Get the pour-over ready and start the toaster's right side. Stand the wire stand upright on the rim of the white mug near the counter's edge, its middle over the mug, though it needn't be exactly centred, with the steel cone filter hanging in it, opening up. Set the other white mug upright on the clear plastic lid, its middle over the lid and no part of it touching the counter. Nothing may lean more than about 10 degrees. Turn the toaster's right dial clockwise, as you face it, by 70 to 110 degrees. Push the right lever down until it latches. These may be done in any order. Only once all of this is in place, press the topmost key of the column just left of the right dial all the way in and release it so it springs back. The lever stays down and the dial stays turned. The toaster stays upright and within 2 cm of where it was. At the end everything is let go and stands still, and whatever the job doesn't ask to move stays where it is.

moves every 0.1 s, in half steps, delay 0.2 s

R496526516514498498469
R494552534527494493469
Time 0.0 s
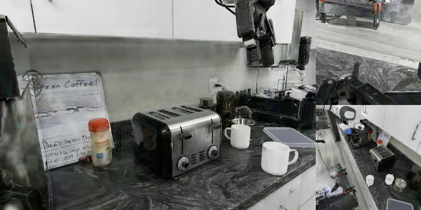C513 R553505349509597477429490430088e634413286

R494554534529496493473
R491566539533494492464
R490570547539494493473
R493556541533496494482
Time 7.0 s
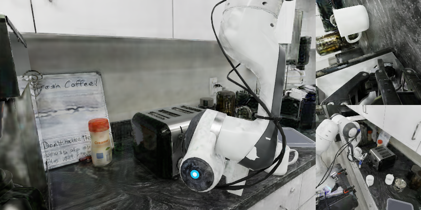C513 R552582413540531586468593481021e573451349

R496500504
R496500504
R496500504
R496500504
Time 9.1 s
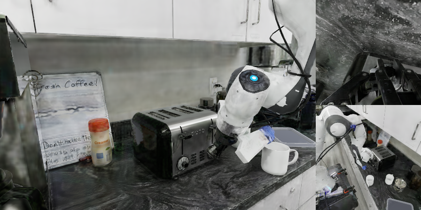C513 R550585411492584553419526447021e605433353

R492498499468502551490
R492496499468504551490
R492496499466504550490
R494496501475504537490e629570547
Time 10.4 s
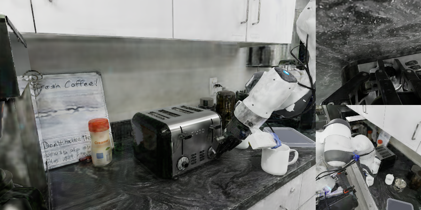C513 R548585410456585530419477446021e635447367

R498498504500504504516
R498498504500504504509
R498496502
R498496502
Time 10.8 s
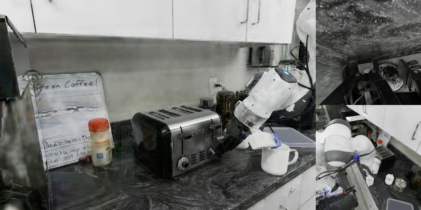C513 R549585411456584530419477446037e635447367

R496494500
R496494500
R496494500
R496494500
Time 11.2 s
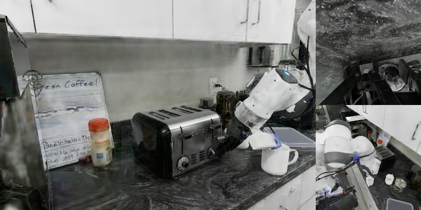C513 R549585411456584530419476447037e636448367

R496494500
R496496500
R511486475
R526476451500500498500
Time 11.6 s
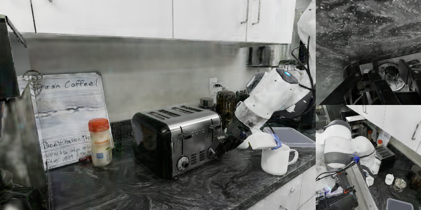C513 R549585411455584531418476447037e637448367

R530476447
R546476435507500479494e500430446
R559474428512502463494e453398422
R561472427518500450490
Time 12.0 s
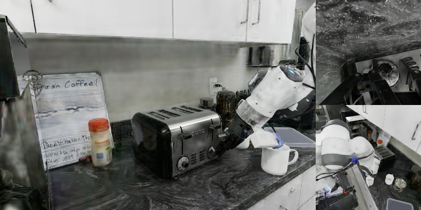C513 R549582409454583532419475447036e638445364

R563468429521498440495
R563460441526498437490
R564450453528500435495
R561424465532500437488
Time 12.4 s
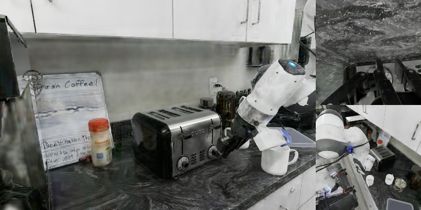C513 R552580401471588537416495446026e630435356

R560406471533500439493
R550374482534498448487
R541350491533498456493
R530340503531498461488
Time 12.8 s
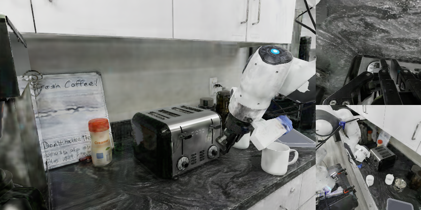C513 R553570398493586550418524448012e615422339

R523342513528498463494
R520394522514502465495
R519446526502506470500
R519492524491508477500
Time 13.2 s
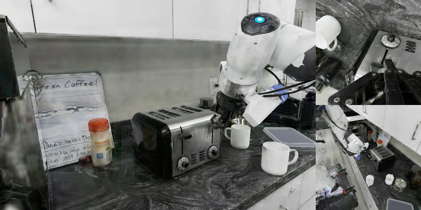C513 R550548402505579561423542452000e610414320

R516516520488506482500
R510528517486506486500
R507534513483506488500
R505532511483506490500
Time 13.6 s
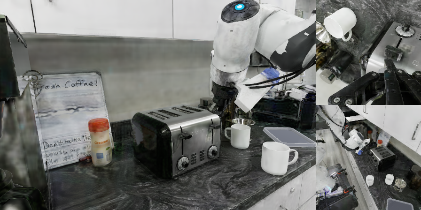C513 R551545407513578561425549454000e609414317

R503530508485504490500
R503528506485504490500
R505528507485504490500
R505526505485504490500
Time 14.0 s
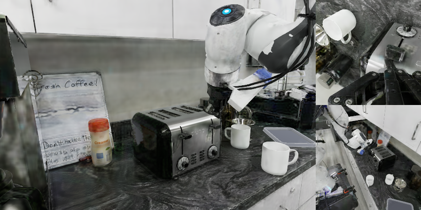C513 R550547410516580558425548454000e610415323

R506524501487504490500
R509520495489502493500
R509518491491500493500
R514516487493500493500
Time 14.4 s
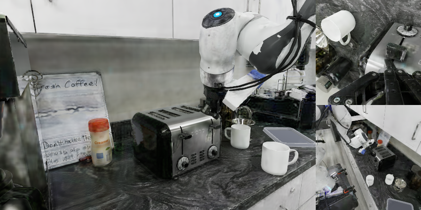C513 R549548412518581555425548454000e610417327

R516514488493500493500
R516512488493500493500
R513510489495500493500
R511508493496500496500
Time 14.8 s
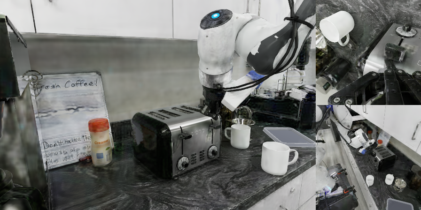C513 R549549411519582554426548453000e609417328

R509504495
R506502497
R506502499
R504500498
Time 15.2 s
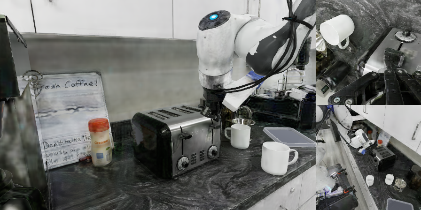C513 R550550411521583552427549453000e609417328

hold
hold
hold
hold
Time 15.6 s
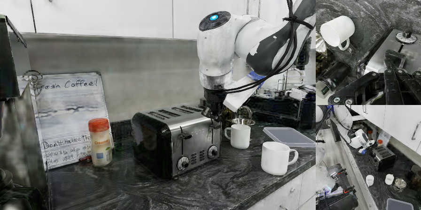C513 R550550410521583552427549452000e609418329

R500522500
R500546500
R498568500
R498584502
R494588503
R491588505
R489578507
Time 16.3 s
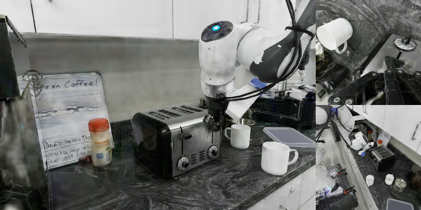C513 R552558410521582553428550452000e609420334

R487570507498504504500
R487564507498504504500
R487558507498504504500
R487558507497504506500
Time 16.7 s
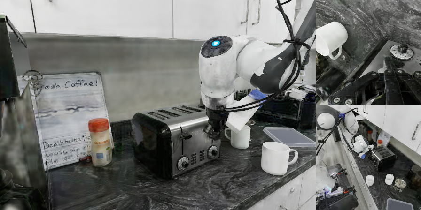C513 R552564410522582554428551452000e608423340

R487558507497502506500
R487556507497502506500
R487554507495502505500
R487552507495504505500
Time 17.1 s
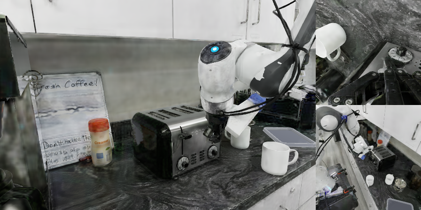C513 R552567410522581554428551453000e607425342

R487550507497504506500
R487548507497502506500
R487546507497502506500
R487544507497502506500
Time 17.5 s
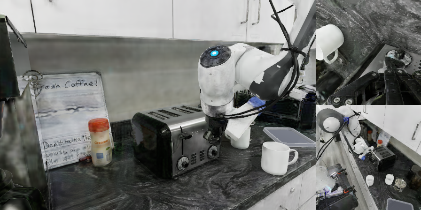C513 R552569410522582553428551452000e607426344

R487544507497502506500e490528535
R487544507497502506500
R487544507497502506500
R487544507495502507500
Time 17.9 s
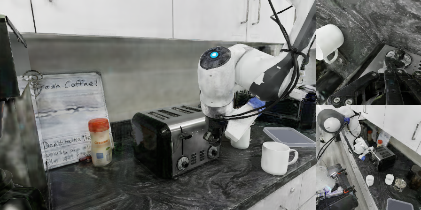C513 R552569410523581554429552453000e607426344

R487544507495502507500
R487544507495502507500
R487544507495502507500
R487544507495502507500
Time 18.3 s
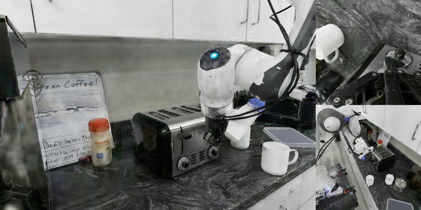C513 R552569410523581554429552453000e606425343

R487518507495502507500
R487492507495502507500
R507456493491504509500
R524420481487504509500
R555394476481506510514
R583378476477506509505
R603382498476510515510
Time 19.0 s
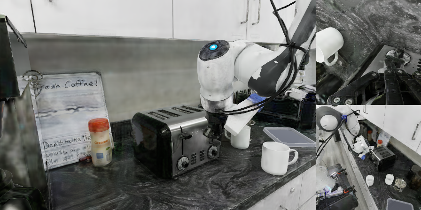C513 R553564408522586547425546452002e608422337

R610392523478512520500
R590424553485512522514
R568456572493512523508
R545484578495512522506
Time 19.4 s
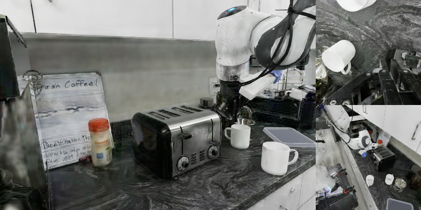C513 R567548411517593532418532452014e613415322

R530502584495512524508
R519508595495512526508
R510510600495512526506
R510514606495512528507
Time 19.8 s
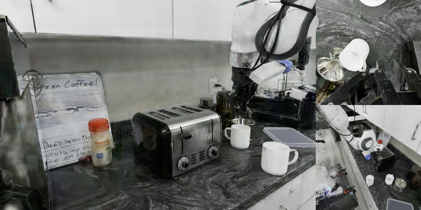C513 R575545419512595530413524457026e615414320

R507516610493514527507
R507516610495512528508
R506534605495512526506
R505552597495510524505
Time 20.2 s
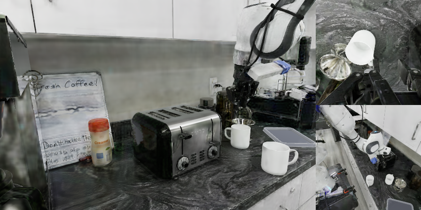C513 R579545434503596527407512465036e620417331

R502564585495510522505e529554600
R497554564498506518500e519544577
R491552545499502512500
R486548531501500508500
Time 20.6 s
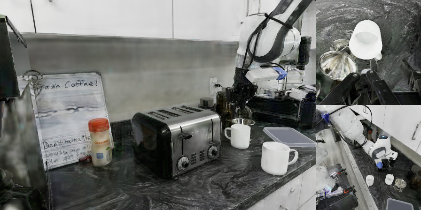C513 R582551444496597524405503470042e623422341

R485544522
R488542521
R492538519
R494532519
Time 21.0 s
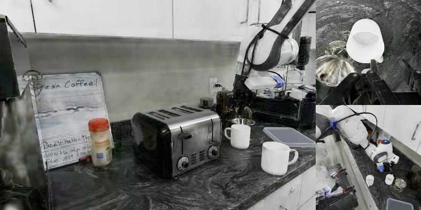C513 R581557446493597524405501470042e624425346

R494530519
R494528519
R494526519
R492526519
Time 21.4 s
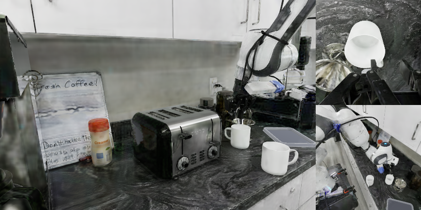C513 R581561446493597523405501469042e624427349

R492520519
R492514517
R494510517
R494508517
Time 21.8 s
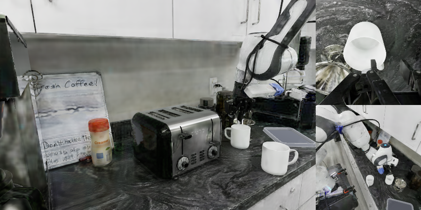C513 R581563446493597523405500469042e624428350

R494506517
R494508515
R494508513
R497506510
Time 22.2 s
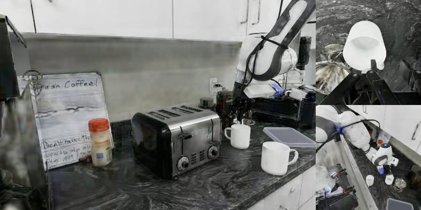C513 R580563447493597524405501469042e624429351

R497504506
hold
hold
hold
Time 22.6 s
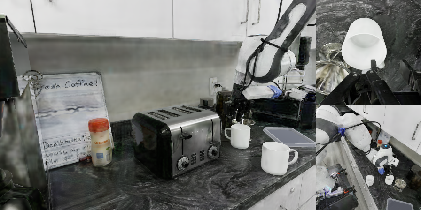C513 R580565448492597525405500470042e624430352

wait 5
R502498498
R502498498
R502498498
R502498498
R502498498
R502498498
R502498498
R502498498
R502526498
R502552496
R500572496
R495584495
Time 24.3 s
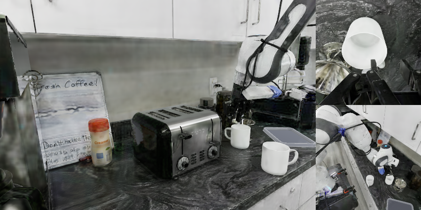C513 R581566449493597525405501470042e623431354

R492576497
R492562503
R491540509
R492524513
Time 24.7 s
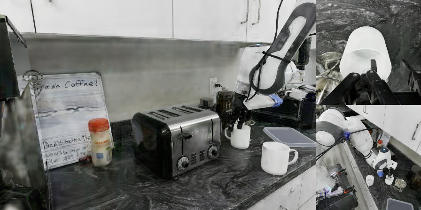C513 R581575446493597525405501470042e622434357

R492514513500502502460
R492512513500502502460
R493512511500500502461
R493514509500500502470
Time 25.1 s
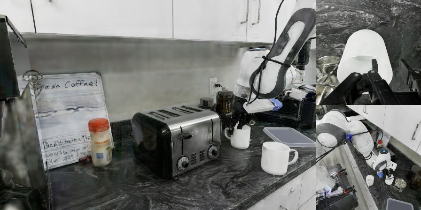C513 R581576447493597525405501470029e621436358

R493514507500500502480
R493510505500500502489
R496510502500500500494
R498510500498500500493
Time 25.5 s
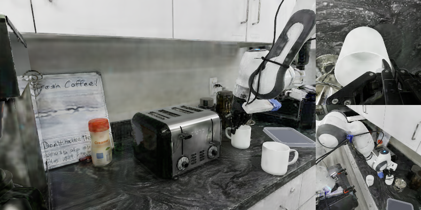C513 R580577448492596525405500470006e621436359

R498510500498500500493
R498510498
R498510498
R498510496
R498510496
R515474474
R532440451498502500493
R559430442498504500493
R588422438498506498493
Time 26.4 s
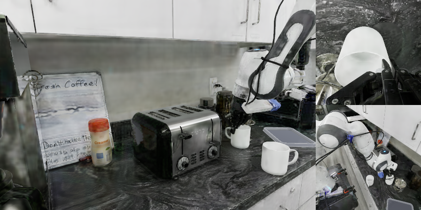C513 R580577448492596525405500470006e622436359

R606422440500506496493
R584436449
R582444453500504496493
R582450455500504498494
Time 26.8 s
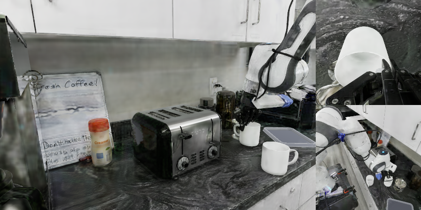C513 R592571443492597525403499475006e628430353

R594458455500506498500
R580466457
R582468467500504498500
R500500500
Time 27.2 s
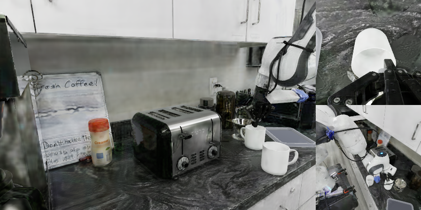C513 R603567441494597525402499479000e631427348

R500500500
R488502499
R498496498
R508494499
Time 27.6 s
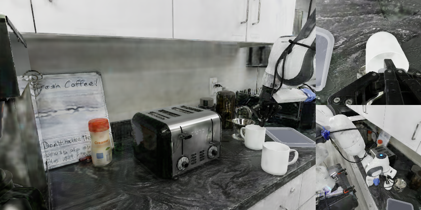C513 R604567441494597525402499479000e632426347

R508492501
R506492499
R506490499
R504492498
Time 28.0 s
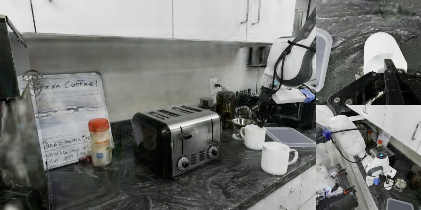C513 R605568441494597525402499479000e632426347

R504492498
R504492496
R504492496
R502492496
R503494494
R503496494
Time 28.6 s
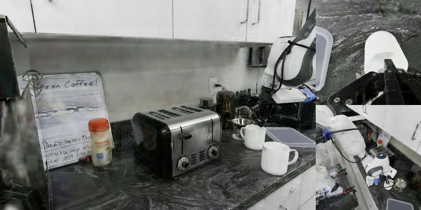C513 R605567441494596526402499479000e632426347

R501500492
R501502492
R501502492
R501502494
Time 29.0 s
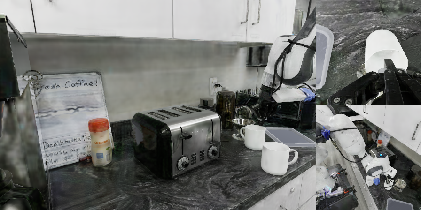C513 R605566441494596526402500479000e632426346

hold
hold
hold
hold
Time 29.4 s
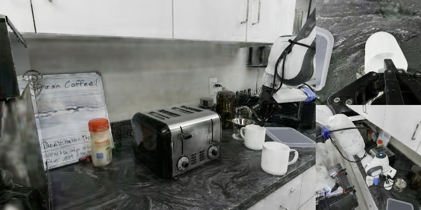C513 R605567440494597525402500479000e632426346

R485494506500496500540
R471490511500492500540
R462488516500490500539
R460488517500492500530
